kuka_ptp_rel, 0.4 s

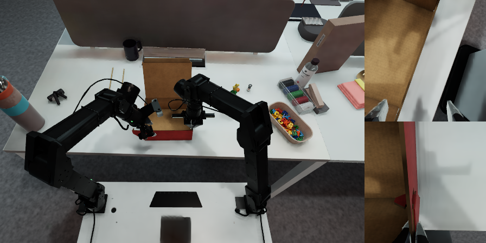R joints 39 116 98 -74 0 37, 297 -63 85, -5 0 -100, 2 -100 0, 5. L joints -24 83 65 -51 26 40, 260 103 126, 9 -51 -85, -93 -34 11, 54. Camera -182 -1 871, 54 -2 -84, 0 -100 3

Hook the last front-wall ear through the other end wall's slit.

R: PTP_REL {A1 0.04, A2 -0.26, A3 -0.48, A4 0.32, A5 0.04, A6 0.20}
R: GRIP(0.0)
L: PTP_REL {A1 -1.70, A2 -0.87, A3 0.42, A4 -1.04, A5 -5.57, A6 -16.51}
L: GRIP(54.6)
